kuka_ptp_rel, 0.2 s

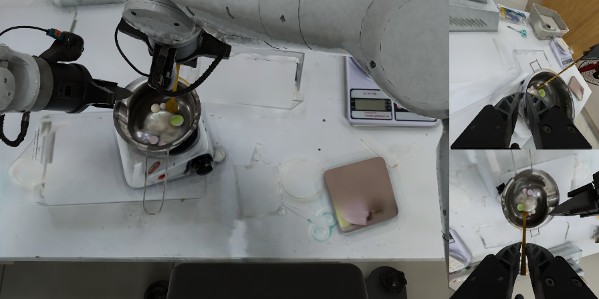R joints -150 97 143 -74 28 -9 53, 475 122 202, 25 10 -96, 23 96 16, 10. L joints 156 22 -132 -97 -105 30 -17, 456 219 122, 33 -57 -75, -45 -80 41, 9. Camera -4 0 943, 41 6 -91, 2 -100 -6

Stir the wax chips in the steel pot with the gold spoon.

R: PTP_REL {A1 1.91, A2 -2.43, A3 0.05, A4 -5.59, A5 -0.11, A6 2.17, A7 -1.27}
R: GRIP(0.0)
L: GRIP(0.0)
